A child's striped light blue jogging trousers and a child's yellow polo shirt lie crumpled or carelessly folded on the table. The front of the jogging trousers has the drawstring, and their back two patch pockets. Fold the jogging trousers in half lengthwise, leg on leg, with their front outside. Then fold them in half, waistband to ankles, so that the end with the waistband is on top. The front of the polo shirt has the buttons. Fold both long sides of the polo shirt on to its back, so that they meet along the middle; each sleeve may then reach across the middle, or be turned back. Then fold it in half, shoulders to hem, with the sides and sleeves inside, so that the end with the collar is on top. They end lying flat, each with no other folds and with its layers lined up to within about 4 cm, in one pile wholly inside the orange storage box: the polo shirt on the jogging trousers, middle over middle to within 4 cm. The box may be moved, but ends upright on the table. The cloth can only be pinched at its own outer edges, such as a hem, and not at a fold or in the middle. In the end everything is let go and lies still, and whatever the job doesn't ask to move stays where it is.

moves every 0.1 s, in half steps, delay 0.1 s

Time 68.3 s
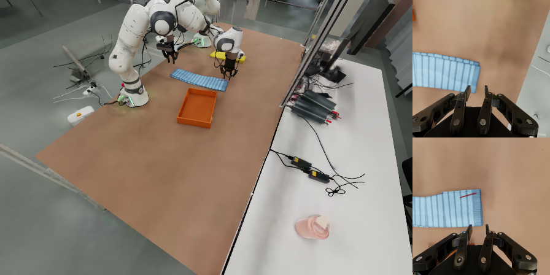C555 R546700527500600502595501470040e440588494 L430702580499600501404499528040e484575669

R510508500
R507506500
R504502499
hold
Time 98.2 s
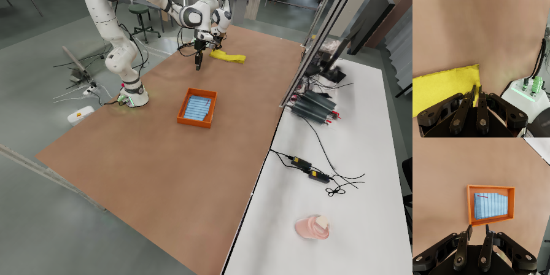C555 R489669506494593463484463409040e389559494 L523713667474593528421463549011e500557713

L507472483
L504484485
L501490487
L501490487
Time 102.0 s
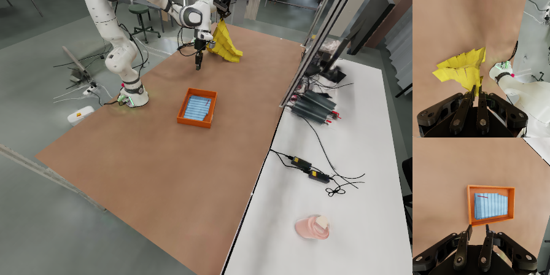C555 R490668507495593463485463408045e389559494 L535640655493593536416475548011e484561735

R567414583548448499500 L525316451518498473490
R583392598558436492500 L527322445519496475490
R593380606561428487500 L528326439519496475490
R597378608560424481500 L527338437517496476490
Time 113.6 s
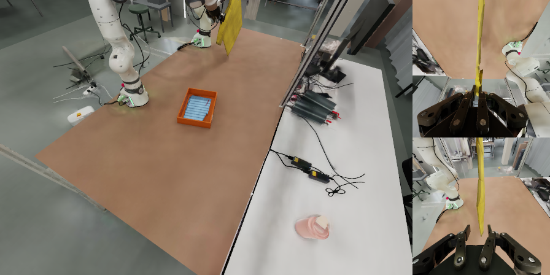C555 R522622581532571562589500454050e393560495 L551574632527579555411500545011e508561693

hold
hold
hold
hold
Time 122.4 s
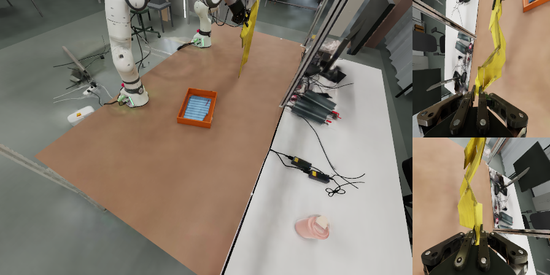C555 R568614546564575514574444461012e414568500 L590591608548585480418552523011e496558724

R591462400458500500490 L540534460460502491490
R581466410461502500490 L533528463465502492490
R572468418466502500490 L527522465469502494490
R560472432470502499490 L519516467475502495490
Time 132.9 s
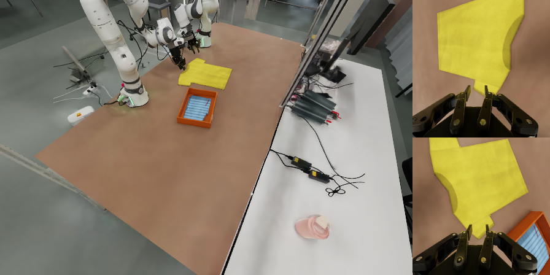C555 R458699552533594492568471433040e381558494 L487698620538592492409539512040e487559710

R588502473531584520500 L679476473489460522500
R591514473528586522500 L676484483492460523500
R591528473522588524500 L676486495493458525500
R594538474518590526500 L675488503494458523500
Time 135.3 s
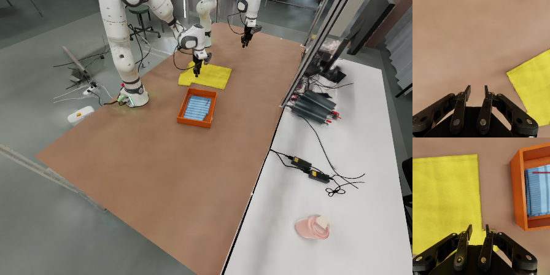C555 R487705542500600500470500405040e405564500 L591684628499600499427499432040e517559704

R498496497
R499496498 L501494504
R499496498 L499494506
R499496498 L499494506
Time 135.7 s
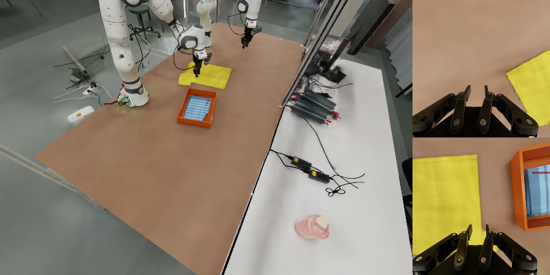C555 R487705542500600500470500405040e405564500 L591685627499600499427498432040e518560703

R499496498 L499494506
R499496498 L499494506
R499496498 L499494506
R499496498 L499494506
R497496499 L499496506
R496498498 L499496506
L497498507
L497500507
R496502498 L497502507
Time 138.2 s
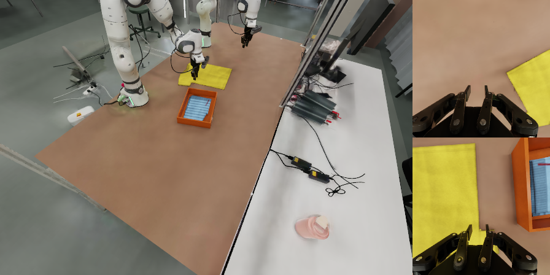C555 R482712541501600500472500404040e407565501 L591684628500600499427499431040e517559704

R505558511
R508554512
R510552510
R510542510
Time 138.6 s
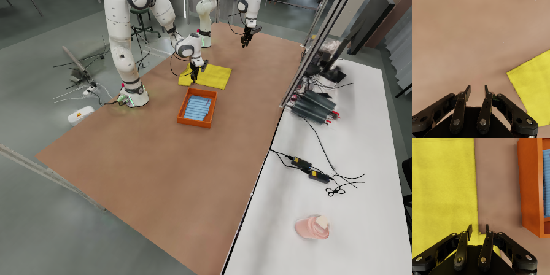C555 R482719541501600500472500404040e411567503 L591684628500600499427499431040e517559704

R510534510
R511526512
R511520512
R511518512497500499460
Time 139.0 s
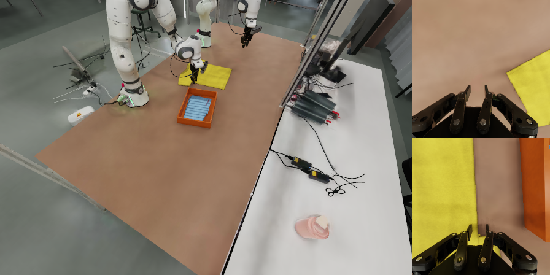C555 R481721541501600500472500404040e413569504 L591684628500600499427499431040e517559704

R511518512497500499460
R512518511497500499460
R510516508497500499477
R508512502497500499489
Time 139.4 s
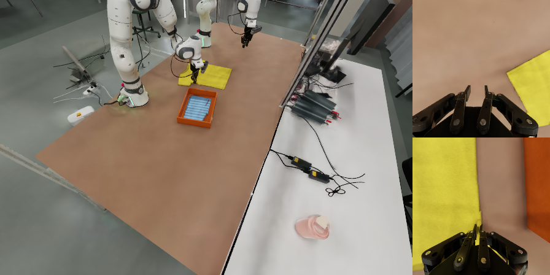C555 R482722543501600500472500404011e414569505 L591684628500600499427499431040e517559704

R506506498500500500489
R503504498500502500489
R501504497
R501504497
R501504497
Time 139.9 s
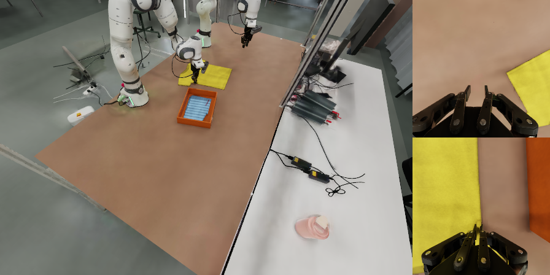C555 R483723543501600500472500404011e415570506 L591684628500600499427499431040e517559704

R501504497
R501504497
R501504497
R501504497
R501504497
R501504497
R501504497
R501504497
R501504497
R499504496
R499504496
R498504497
R498504497
R498504497
R499494496490500502490
R498486494480500506490
R497468492460500513490
R497450495444500517490
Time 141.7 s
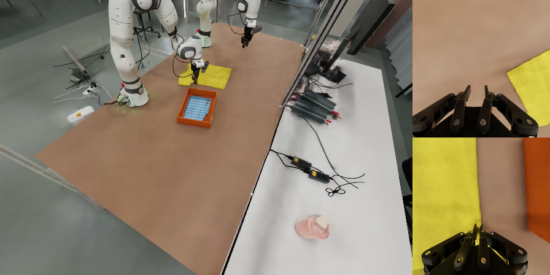C555 R483723542500600494472494404011e415571507 L591684628500600499427499431040e517559704

R500436507433500520490
R506428520429500520490
R511430529430500519490
R516438533430500519490
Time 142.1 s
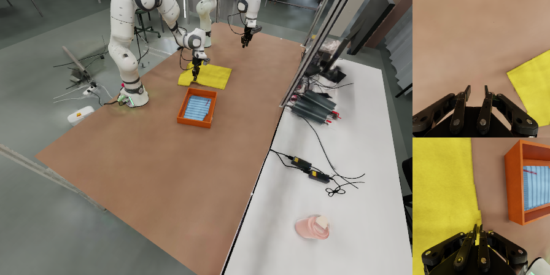C555 R482715542490592462474461412011e416574515 L591684628500600499427499431040e517559704

R520446535444500517490
R521450541454500515490
R520454540471500511490
R519452538480500506490
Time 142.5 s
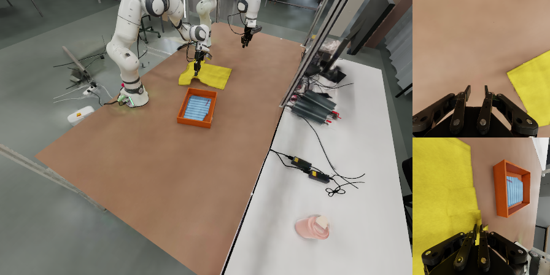C555 R483709547484576438478436427011e421584527 L591684628500600499427499431040e517559704

R514452534489500505490
R510452532495500503490
R506454533
R503456532
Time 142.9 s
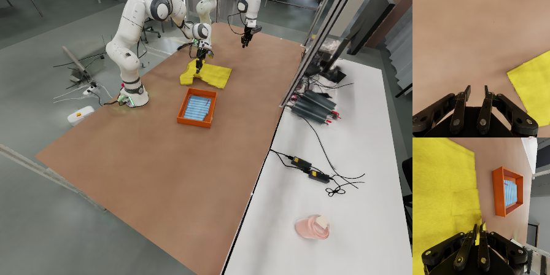C555 R487706552483572433478431431011e423591532 L591684628500600499427499431040e517559704

R497462524
R491468516
R488472511
R487472506
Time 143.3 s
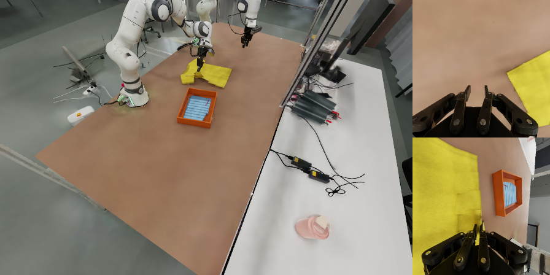C555 R488705555484572433478431431011e424592533 L591684628500600499427499431040e517559704

R486472505
R486470505
R487474506
R489480505
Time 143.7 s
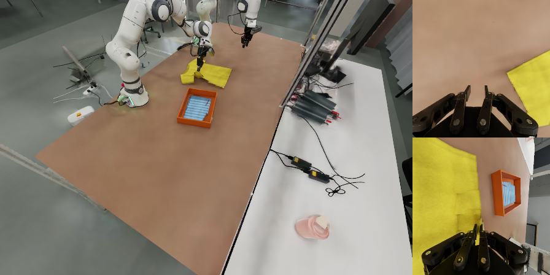C555 R488703555483571432478430432011e424592533 L591684628500600499427499431040e517559704

R488486504
R488492501
R492494498
R493498497
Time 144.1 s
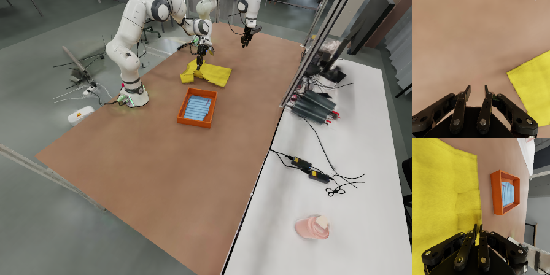C555 R487701556482571432480430432011e423592533 L591684628500600499427499431040e517559704

R495500496
R495502493
R497504495
R498504497
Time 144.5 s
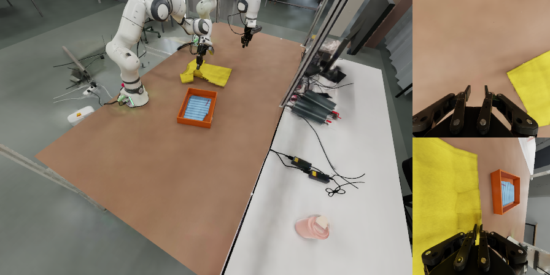C555 R487701556482572433480430431011e423591533 L591684628500600499427499431040e517559704

hold
hold
hold
hold
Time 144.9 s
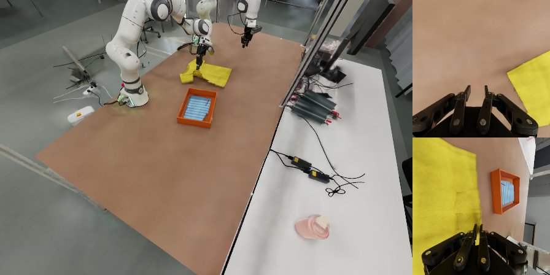C555 R486701555481571433480430431011e423591532 L591684628500600499427499431040e517559704

hold
hold
hold
hold
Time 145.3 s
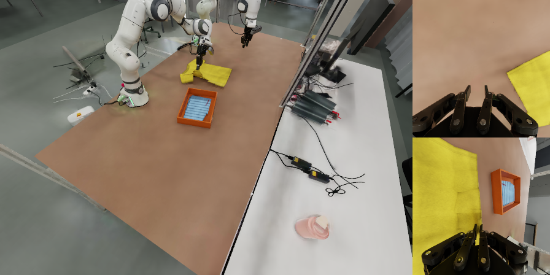C555 R486701556482572433480431431011e423591532 L591684628500600499427499431040e517559704

hold
R503498508
R505496518
R509496528
R512496535
R515498539
R516502540
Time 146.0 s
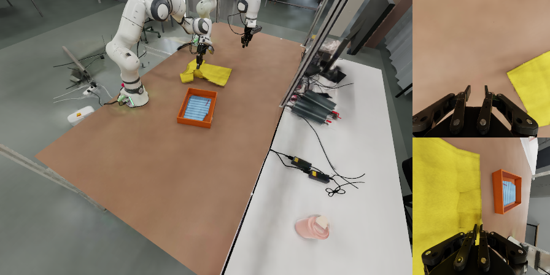C555 R487700558482573434480432430011e423591533 L591684628500600499427499431040e517559704

R517508542494502502490
R518514541494502502490
R519522545493502500490
R520526547493500500490
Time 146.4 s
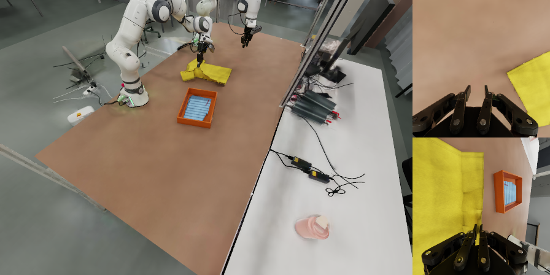C555 R488700563482574435480432429011e424594534 L591684628500600499427499431040e517559704

R519532552493500500490
R520536554493500500490
R519540552
R520544550
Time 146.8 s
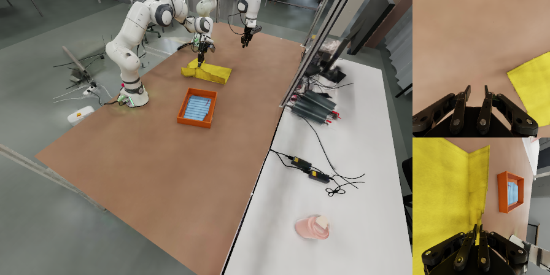C555 R490703568482573434480432430011e426600538 L591684628500600499427499431040e517559704

R516536537496502501529
R511526526496502501529
R507514517496502501529
R505506511496502501518
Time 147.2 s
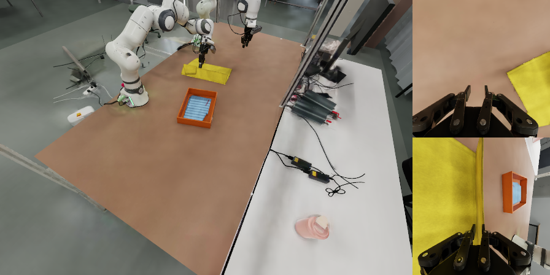C555 R491707572482573434480432430028e428607541 L591684628500600499427499431040e517559704

R503504508494502499505
R506506508
R507504510
R508500509
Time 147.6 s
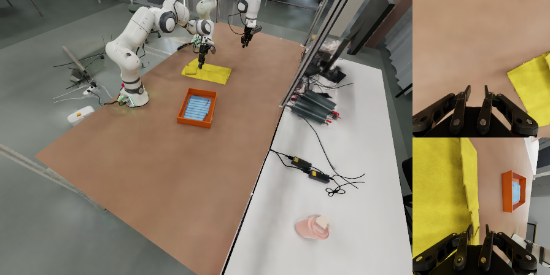C555 R491708573481572433481430431039e428610541 L591684628500600499427499431040e517559704

R509496506
R507494503
R503494498
R501496497
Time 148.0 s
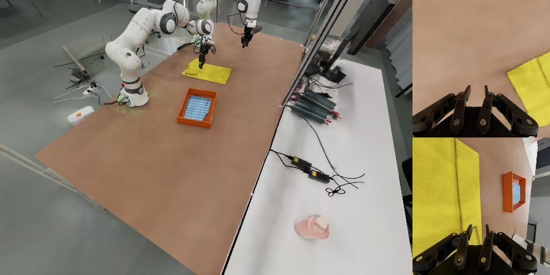C555 R492708574482571432480430431039e429612543 L591684628500600499427499431040e517559704

R498498497
R496498498
R496500498
R496500498
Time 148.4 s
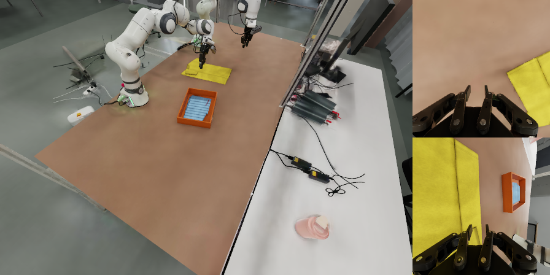C555 R492708574482571432479430432039e429612543 L591684628500600499427499431040e517559704

R496500498
R496500498
R496500498
R496500498
R496498498
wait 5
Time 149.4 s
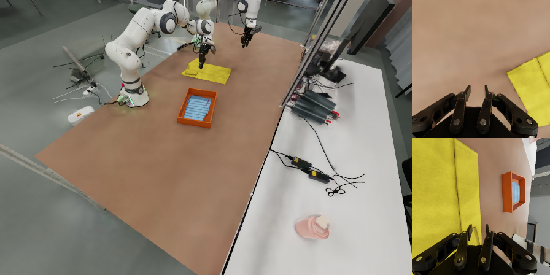C555 R492708573482571432480430432039e428612542 L591684628500600499427499431040e517559704

hold
hold
R501504502
R501504502
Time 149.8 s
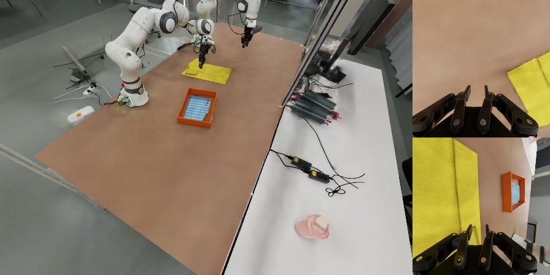C555 R492707573482571432479430432039e428611542 L591684628500600499427499431040e517559704

hold
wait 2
R506484515510500498500 L481506496501498502500
R510468532521500495500 L459510494501494502500
R508444533532502490500 L415520490501486502500
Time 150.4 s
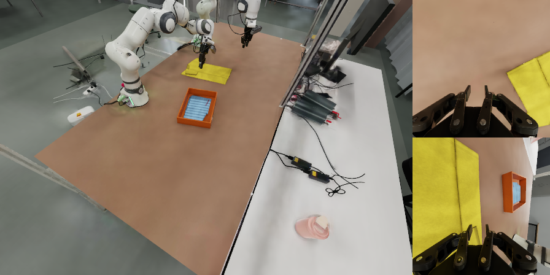C555 R492707575483573434479432430039e428609542 L591684628500600499428499431040e517559704

R504426524540504487500 L373530488500478500500
R487430470537508487500 L338536488500472500500
R469442420530512487500 L317534493497470499500
R448460361524518486500 L311528502497468499500
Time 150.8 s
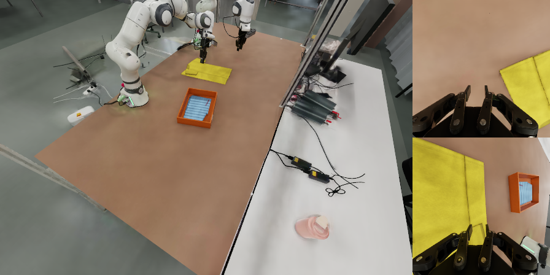C555 R495699579488585448473447419039e424596535 L575690623499600500435499424040e514559703

R432472328521522485500 L315524507496466498500
R423476308521524485500 L320524510498466497500
R418474301523526484500 L324526510498466497500
R420470304523526484500 L327528510498466497500
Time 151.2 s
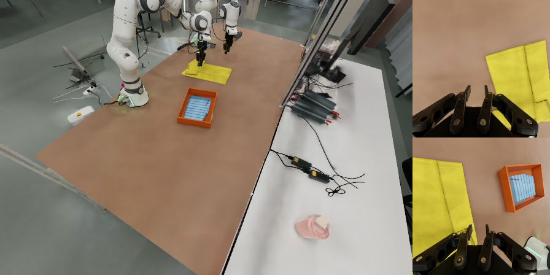C555 R489696557490591459460459418039e414575518 L548696620498600500447499415040e506558704

R422468311525526483500 L330530508498464497500
R427466317526526485500 L339530507498466497500
R432466321527526483500 L348528508499466498500
R436466323526524485500 L380524510497472499500
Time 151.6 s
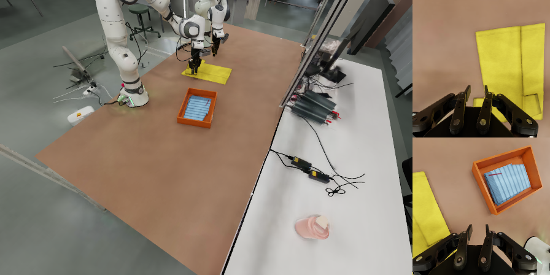C555 R479693529491595471445471422039e398562498 L521701618499600500461499408040e500558704

R440464322526522485500 L409520509498476501500
R443462323525522483500 L449514511498484501500
R447460322525520483500 L477512513499490503500
R452458326522518482500 L492510513499492503500
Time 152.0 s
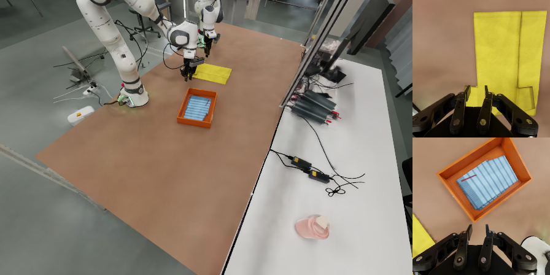C555 R470690502493599485431484430039e379558481 L507703617500600499469499405040e497558704

R455458329522518482500 L497510514499494503500
R466462360517514486500 L497510514499494503500
R479466388513510486500 L497510514499494503500
R494472431506502491500 L496508512
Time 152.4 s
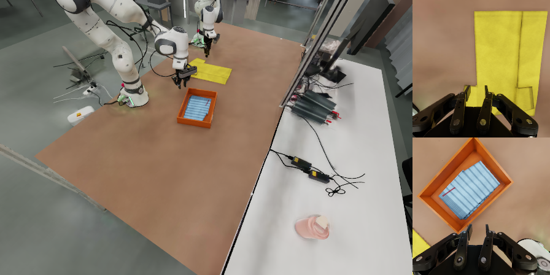C555 R462687479497600498421496439039e361561471 L507703617500600499471499404040e497558704

R503478459500496493500 L498506508
R509482474495492496500 L501502504e506500501
R511484478493492497500
R511484478493492497500
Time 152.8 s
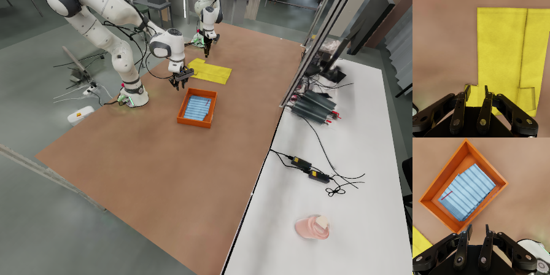C555 R460686475499600502419501441039e355563470 L506704619499600499472498404040e497558704

R513482476493492497500
R512482479495494496500
R510484483
R506488488
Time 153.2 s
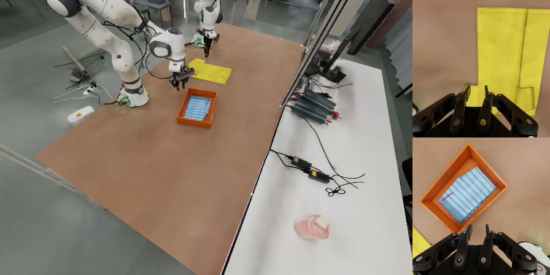C555 R461685473501600500421500439039e355563470 L506704619499600498473498404040e498558704

R501494494
R498498497
hold
hold
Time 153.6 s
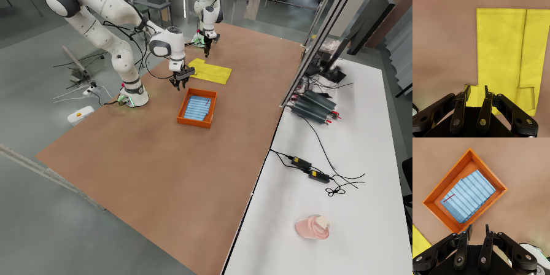C555 R462684472502600499421501438039e354563470 L506704619499600498472498404040e498558705

hold
hold
hold
L502518499
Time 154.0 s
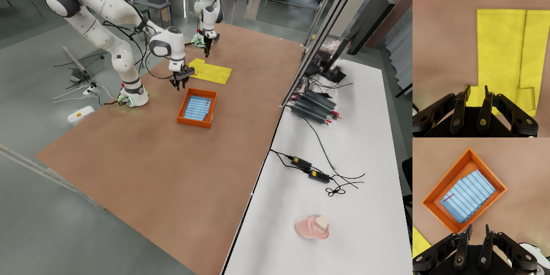C555 R461684472501600499421500438039e354563470 L507704619499600498472498404040e498558704

L503536498
L507562495503500501500
L508582494
L505580494503498505500
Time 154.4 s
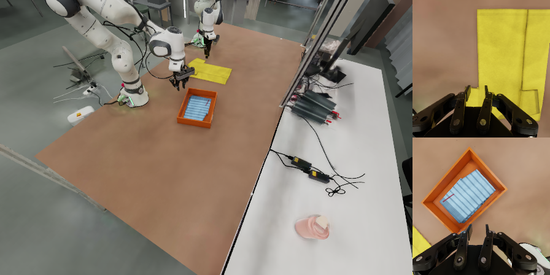C555 R461684472501600499421500438039e354563470 L508708619503600498471499404040e501559701

L502570492503498508500
L499556488503498508500
L501542484
L502534482
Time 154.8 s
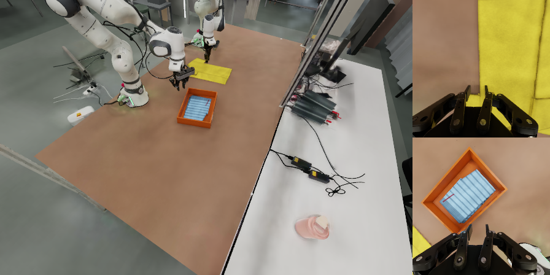C555 R461684472501600499421500438039e354563470 L508718620501600500471501404040e510562691

L500532483
L499522484
L497512485
L497504485
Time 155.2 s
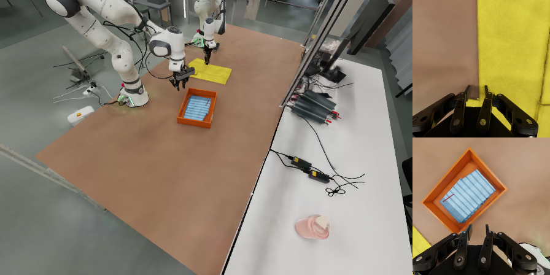C555 R461684472501600499421500438039e354563470 L508723620500600501472501404040e514564686

L499500484
L499500484498498501460
L499500484498498501460
L500500486498500501461
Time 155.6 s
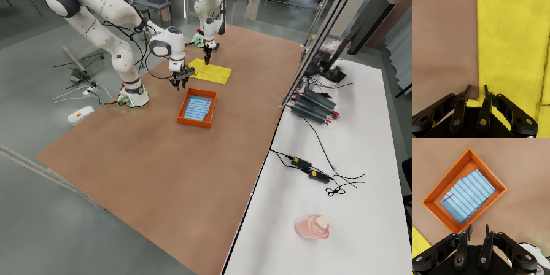C555 R461684472501600499421500438039e354563470 L508723619500600500472500404031e515564686

L500504493501500502478
L500502493498500501488
L500502493498500501488
L500502493498500501488
L500502493
L500502493
L500502493
L500502493
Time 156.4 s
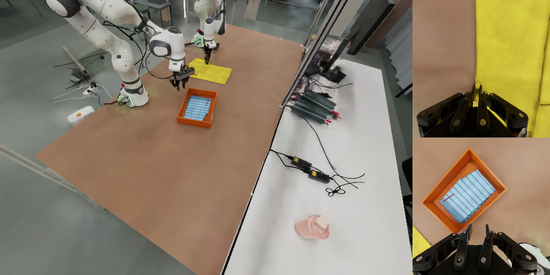C555 R461684472501600499421500438039e354563470 L508723619500600500472500404012e515564686

hold
hold
hold
hold
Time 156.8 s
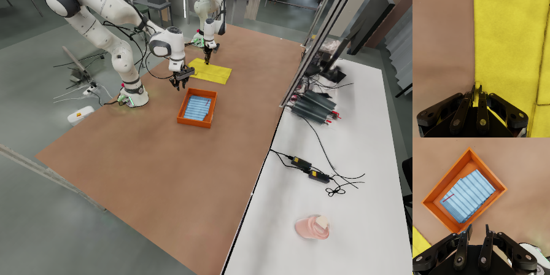C555 R461684472501600499421500438039e354563470 L508723618500600499472499404012e515564685

L498492504512500496490
L499484506523500494490
L499468506544500489490
L498452504557498485490
L489438491568498482490
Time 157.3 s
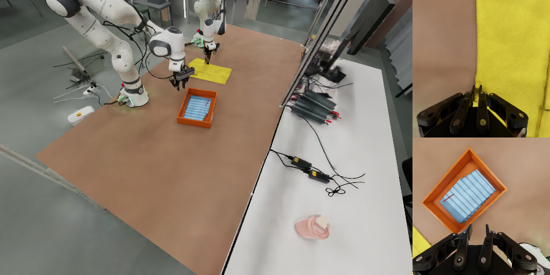C555 R461684472501600499421500438039e354563470 L510721620505599512472513405012e515565683

L479430480571496483490
L471434472572496484490
L469442466570496485490
L472452459564496487490
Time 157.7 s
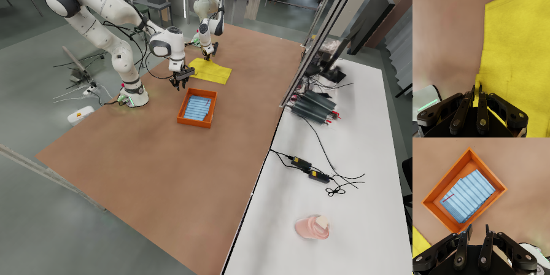C555 R461684472501600499421500438039e354563470 L510711618516588545476547415012e516571673

L477456453558498489490
L480462453543498492490
L478460454531500496490
L479458459519500499490
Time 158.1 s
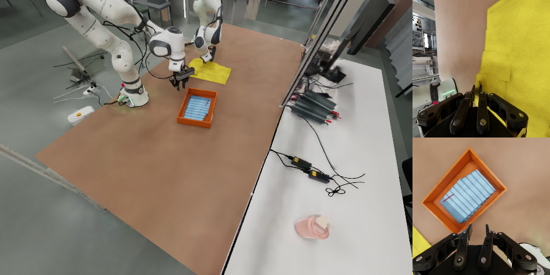C555 R461684472501600499421500438039e354563470 L508708613520571567482570431012e516585657

L478452462510502500490
L480448465
L479448466
L481452476
